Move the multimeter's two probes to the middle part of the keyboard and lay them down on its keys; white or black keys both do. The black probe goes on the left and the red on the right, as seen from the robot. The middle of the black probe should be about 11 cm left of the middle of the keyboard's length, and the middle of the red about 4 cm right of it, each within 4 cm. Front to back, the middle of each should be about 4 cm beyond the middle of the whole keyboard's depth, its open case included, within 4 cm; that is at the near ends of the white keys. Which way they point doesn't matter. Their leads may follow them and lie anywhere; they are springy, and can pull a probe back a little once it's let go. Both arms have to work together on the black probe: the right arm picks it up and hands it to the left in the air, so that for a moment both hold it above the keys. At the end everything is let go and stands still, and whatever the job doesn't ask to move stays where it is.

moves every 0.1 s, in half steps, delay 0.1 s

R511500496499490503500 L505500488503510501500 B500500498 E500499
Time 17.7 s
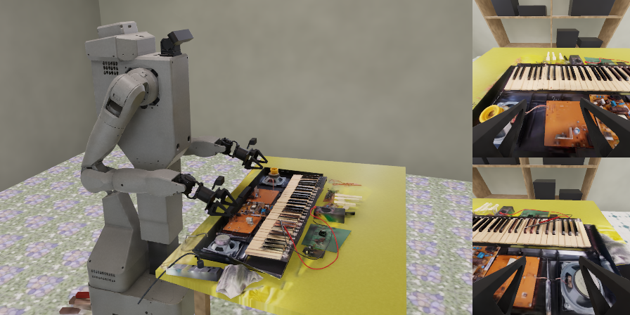C520 R497694640588538473470501404089e347681692 L533690754589534470468500405089e381681798 E500558

R523498499497480505500 L509500481505518503500
R534494487494470506491 L516496472509526503492
R541492483492466507491 L521494468511530503492
R543494484490464507490 L523494466511534503492
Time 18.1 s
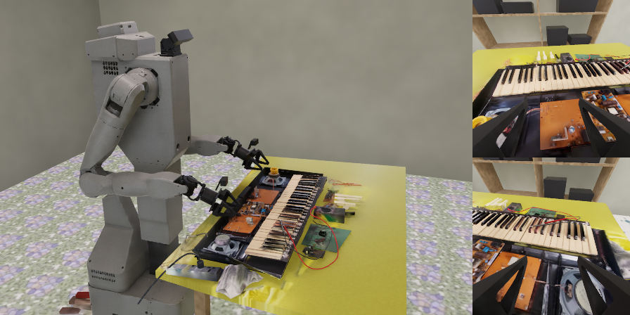C520 R501694640590541487486499401082e349682680 L534690748583537458454502411083e387682805 E500558

R545494484492464507495 L523494468511534503500
R543494484492464507492 L523494468511532503493
R543496482490464507494 L525494465511532501495
R543496482490464509491 L525494465511534501492
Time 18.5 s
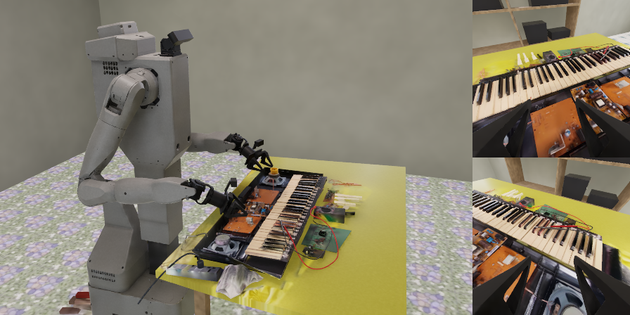C520 R510694636589546508512493401071e356682656 L536689739568542440432505426073e402683816 E500558

R544496486492462509494 L528494468513532502495
R545492482492464507492 L528492470513532502492
R544492480491464505495 L530488468511532501495
R545492482491464505492 L530490470511532501493
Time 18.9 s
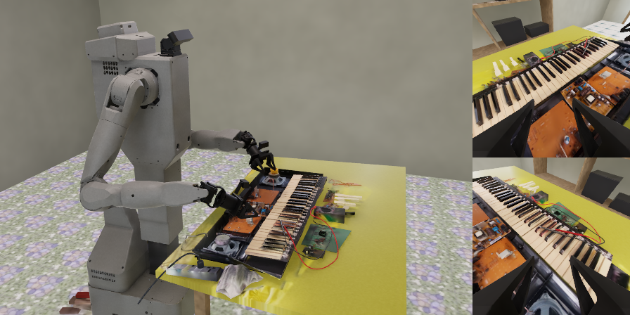C520 R517694633580552529539491408059e367677634 L538689730549548427415507447062e421682825 E500558

R545494482492464507494 L530492470511532501495
R546492479492466507491 L532490469511532501492
R544490480491468505494 L534488468511530501495
R533490485492478502500 L531488484506516498500
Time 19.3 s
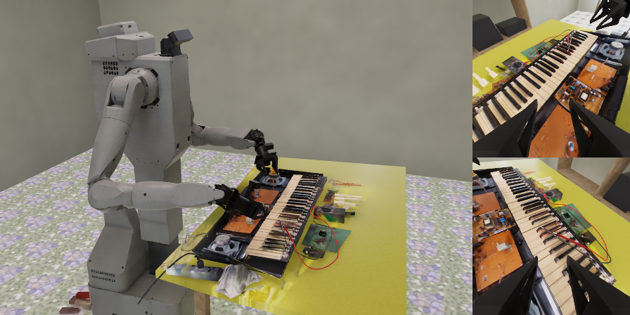C520 R525694630567558546562490422047e380670619 L540689721527555421404506471052e440678830 E500558

R533492485493478504495 L530486482505516496495
R530500495495472506495 L521498473509526501495
R527502494495478504500 L519498479506518500500
R534490487494480502494 L536480482505518496495
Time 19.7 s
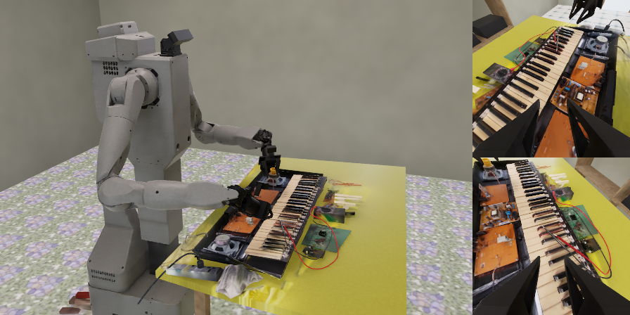C520 R530694629556562555575491435041e392665612 L541690715512558420401504488045e453675829 E500558

R523494493496482501494 L524488490506512498495
R529498491495480504500 L523496478508518500500
R520500498497484503500 L522492489504512499500
R530498497495478504494 L524490476504518499495
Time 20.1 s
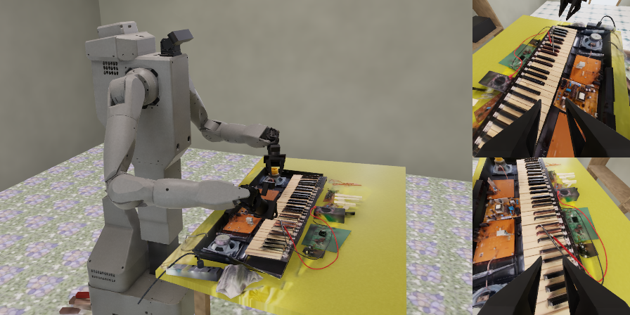C520 R534693626546565560583491446035e402662609 L544688712502561421400504501040e463672827 E500558

R531500499495472504494 L528492470506526500495
R530500495494478502500 L524492476506518500500
R534494502496476501495 L534480475505518496495
R528506508495466506495 L527484466506528500495
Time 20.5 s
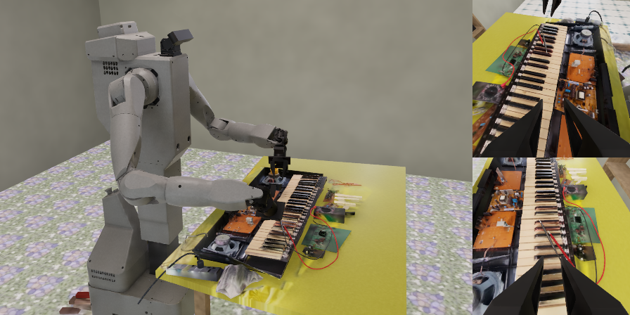C520 R538693623534569564591492460028e414657607 L546688708488564424401502516033e474668822 E500558

R535516504492464507494 L526494462509528501494
R541510510494462506500 L530480461504522499500
R535514516495468504500 L524482478501510497500
R527518521497474503500e562472512 L516488491
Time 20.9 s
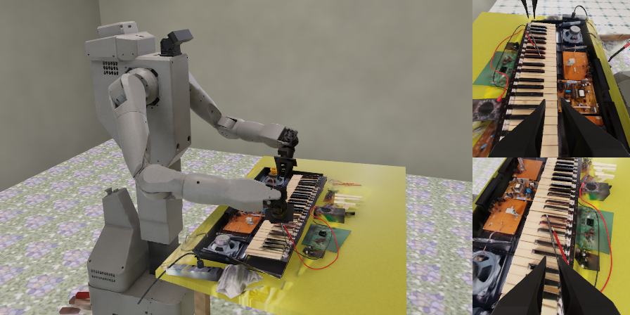C520 R542696622513573567599496484020e429653610 L549687702474567430406499534026e485664815 E500558

R513522521499480503500e543474503 L506500498
R507518510497486503500 L502504499
R507510508498490501500 L504504501
R505512515500490500500 L504500501
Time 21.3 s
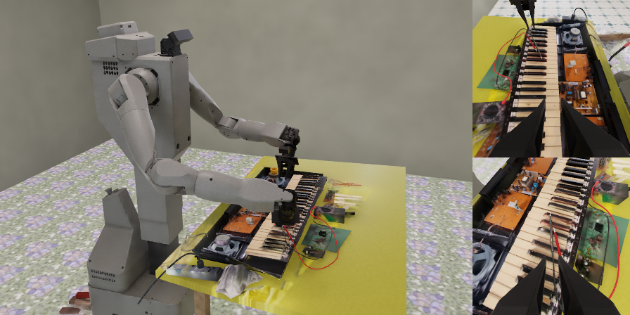C520 R544701624502575566600499498020e438648611 L550686701474567430406500535026e486663813 E500558

R503516518499488503500e519484500
R503520522499488503500e518482498
R505510515498490501500
R507500508
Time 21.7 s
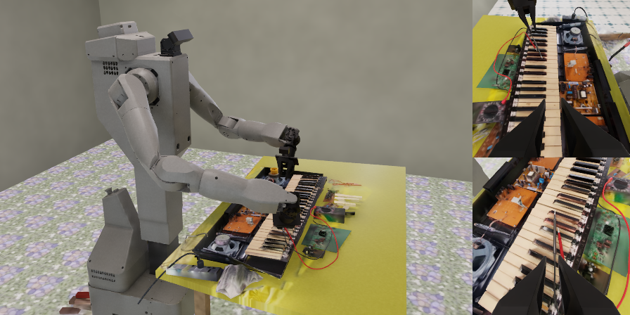C520 R544704626496576565600501505020e441646612 L550686701474567430406500535026e486663813 E500558

R502502508
R499506511
R499506509
R497508511
R497508511
R500504506
R499502504
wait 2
R497506505
R497510509
R497510509500502500500
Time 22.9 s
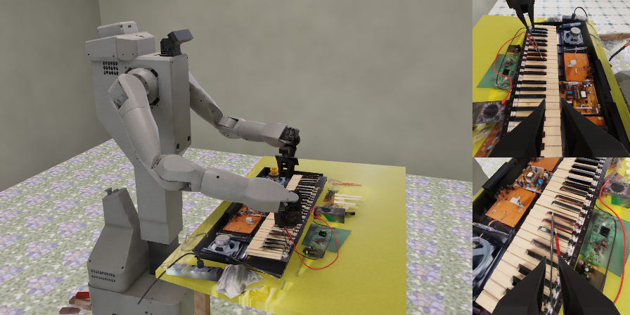C520 R545703626496576565600500506020e442646612 L550686701474567430406500535026e486663813 E500558

R495510510e491492486
R495512510e491490484
R497506503
R503496497499504498500
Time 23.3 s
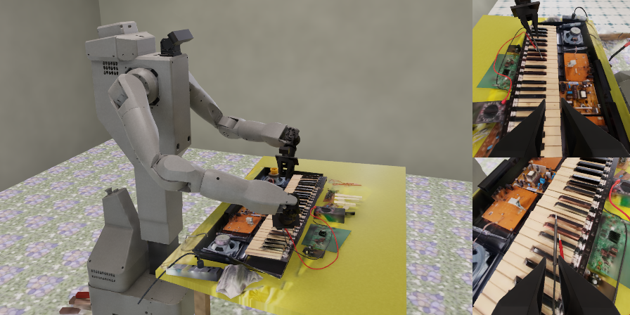C520 R543708631495575565600501507020e441646611 L550686701474567430406500535026e486663813 E500558

R500500500
R497504505
R496510508501502502500e494492489
R494512508e494490487
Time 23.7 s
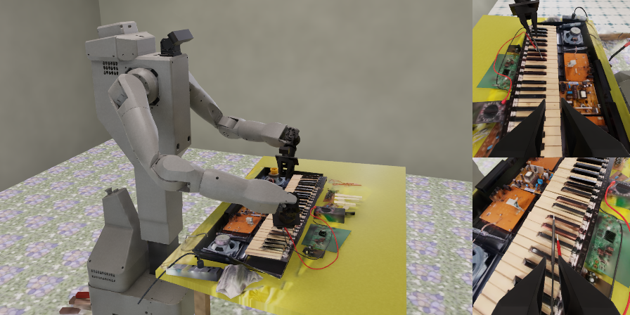C520 R544707631497575566600499505020e441646610 L550686701474567430406500535026e486663813 E500558

R494506502
R502500499
R503502503
R500508506
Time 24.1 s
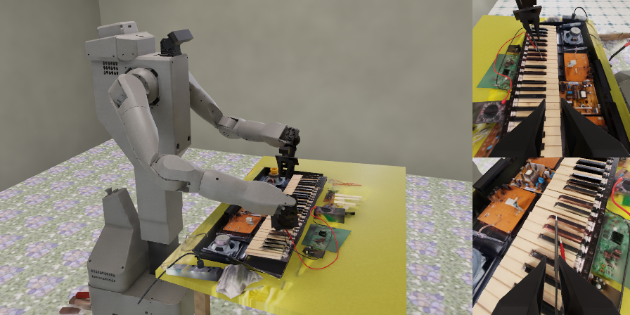C520 R543710633496575566600500505020e440645610 L550686701474567430406500535026e486663813 E500558

R501508510
R501510510e498494494
R499512511e498494494
R499510509
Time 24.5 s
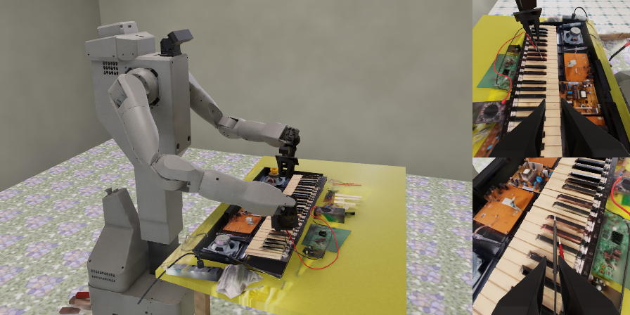C520 R543712634497575565600500505020e440645609 L550686701474567430406500535026e486663813 E500558

R502504508
R502508508
R503510510
R500500500
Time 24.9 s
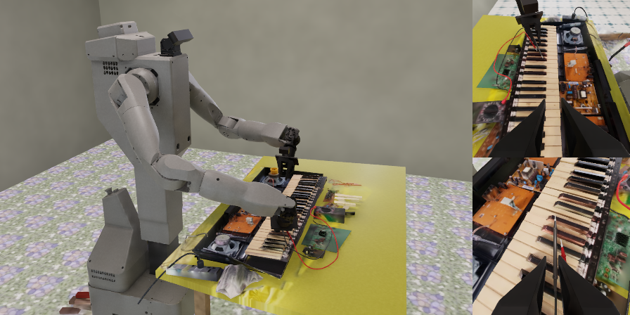C520 R543713635497575565600500505020e440645609 L550686701474567430406500535026e486663813 E500558

R500500500
hold
hold
R499502498500500500495
R499500498500500500495
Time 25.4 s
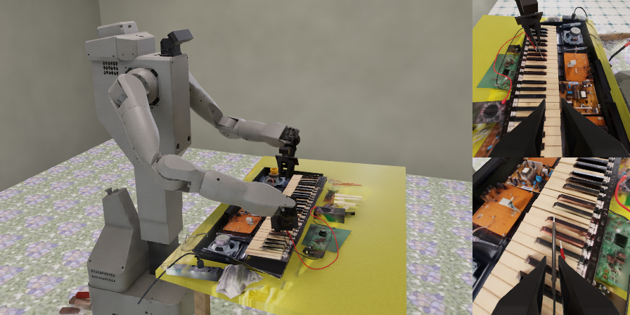C520 R543713636497575566600500505019e440645610 L550686701474567430406500535026e486663813 E500558

R500502500500500500492
R500502500500500500493
R500502500500502500494
R500500500500500500495
